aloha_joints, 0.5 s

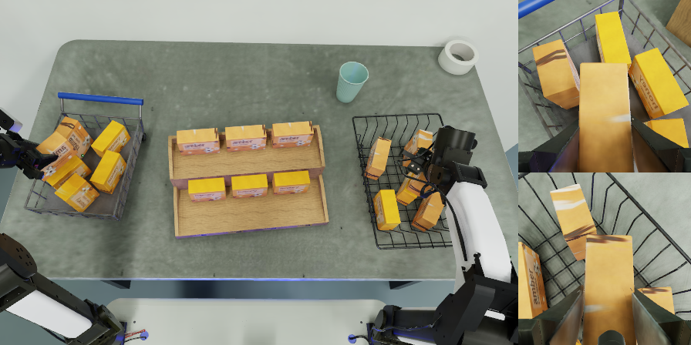R joints -14 83 61 -33 11 18, 360 -428 140, 47 -33 -82, -57 -82 0, 34. L joints 37 102 94 -69 36 71, 362 450 184, 47 -36 -81, -60 -80 0, 34. Camera -10 1 883, 43 -2 -90, 0 -100 3
[0.649, 1.788, 1.638, -1.198, 0.631, 1.241, 0.38, -0.239, 1.449, 1.071, -0.573, 0.191, 0.314, 0.38]

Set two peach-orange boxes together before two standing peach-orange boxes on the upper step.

[0.650, 1.788, 1.661, -1.229, 0.631, 1.241, 0.22, -0.239, 1.437, 1.096, -0.597, 0.193, 0.315, 0.23]
